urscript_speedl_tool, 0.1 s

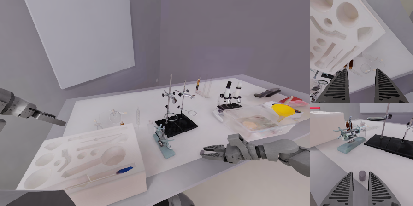R 286 601 477, -72 55 43, 51 0 86, 46. L -452 355 459, 31 79 53, -87 0 50, 80. Base. Camera 636, 0 50 87, 100 0 0

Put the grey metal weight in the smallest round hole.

speedl(in_tool([0.005, 0.011, 0.054, -0.02, 0.02, -0.01]), a=5) # right
rq_move(156) # right
speedl(in_tool([0.000, 0.000, 0.000, 0.00, 0.00, 0.00]), a=5) # left
rq_move(86) # left
set_base([0.000, 0.000, 0.00])
